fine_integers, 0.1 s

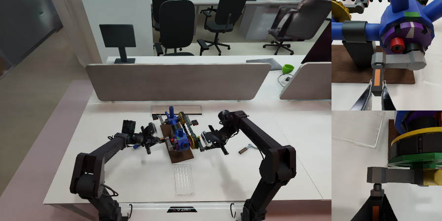R 305 -156 131, -12 50 -86, 96 28 3, 11. L 347 103 136, 24 -84 -49, -96 -28 2, 11. Camera -120 72 890, 67 0 -74, -1 -100 0
30508,-15629,13129,-16012,-21587,-4741,1134,34661,10264,13620,18305,-13553,10629,1080

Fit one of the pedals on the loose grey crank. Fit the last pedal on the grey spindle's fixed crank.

30012,-14377,13481,-15659,-21309,-5050,0,34661,10264,13620,18303,-13556,10635,0
